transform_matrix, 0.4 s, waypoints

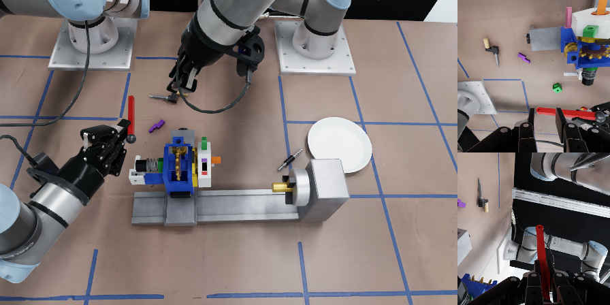R 495 -159 230, -89 45 -8, -16 -15 98, 12. L 432 -55 301, -11 -47 -88, 99 -9 -8, 28. Camera 869 17 792, -49 6 -87, 2 100 5
right matrix: -0.427 -0.162 -0.890 0.495 -0.881 -0.146 0.449 -0.159 -0.203 0.976 -0.080 0.230; gripper: 0.012
left matrix: 0.038 0.993 -0.114 0.432 0.878 -0.087 -0.470 -0.055 -0.476 -0.082 -0.875 0.301; gripper: 0.028

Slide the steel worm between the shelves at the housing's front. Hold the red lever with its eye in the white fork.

right matrix: -0.101 -0.305 -0.947 0.507 -0.863 -0.446 0.236 -0.165 -0.495 0.841 -0.218 0.223; gripper: 0.000
